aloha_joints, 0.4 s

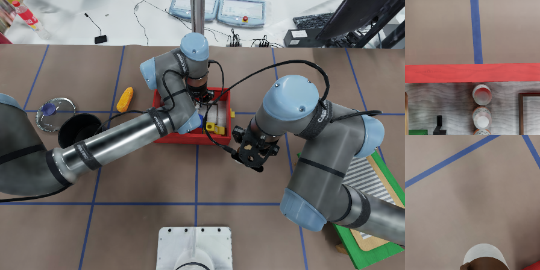R joints 32 -60 122 -112 111 -85, 364 -174 209, 1 0 -100, 49 87 1, 30. L joints -39 -155 -57 -98 -116 -58, 596 -8 91, 1 0 -100, -6 -100 0, 27. Camera 188 -20 788, 36 -1 -93, 0 -100 1
[-0.677, -2.713, -0.986, -1.713, -2.019, -1.013, 0.31, 0.564, -1.043, 2.126, -1.962, 1.934, -1.476, 0.34]

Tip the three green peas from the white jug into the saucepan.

[-0.581, -2.429, -1.383, -2.038, -1.872, -0.670, 0.32, 0.564, -1.043, 2.126, -1.962, 1.934, -1.476, 0.00]
